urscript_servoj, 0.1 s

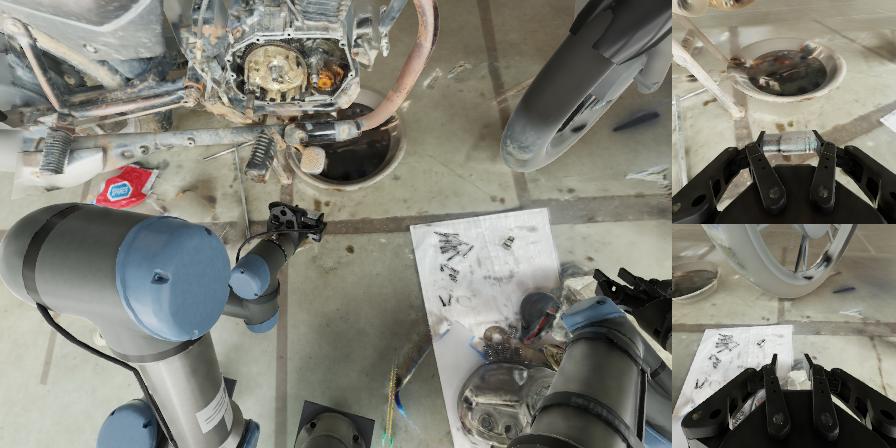R joints -138 -122 -102 -24 127 -57, 479 -650 208, 65 18 -74, 27 -96 0, 41. L joints -88 -130 -142 48 84 5, 522 21 101, 72 -9 -69, -12 -99 0, 70. Camera 279 -199 918, 26 16 -95, 23 -97 -10
servoj([-2.4014, -2.1321, -1.7791, -0.4118, 2.2225, -0.9871]) # right
rq_move(134) # right
servoj([-1.5338, -2.2688, -2.4822, 0.8425, 1.4580, 0.0951]) # left
rq_move(50) # left

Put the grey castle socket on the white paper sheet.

servoj([-1.6991, -2.2654, -2.4160, 0.7757, 1.4924, 0.0614]) # left
rq_move(168) # left
